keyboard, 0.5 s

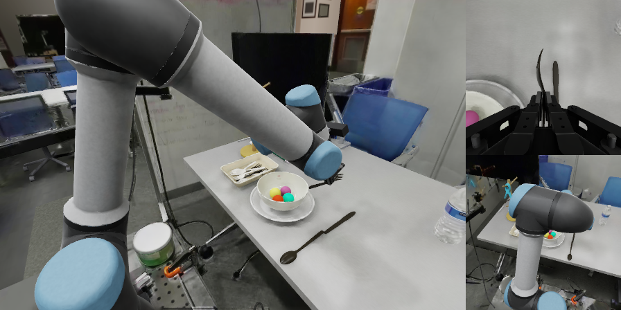R 269 425 583, 39 92 7, 53 -16 -83, 4. Camera 575, -3 49 87, 100 5 0

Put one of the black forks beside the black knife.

> d32 f73 s35 l1 x4
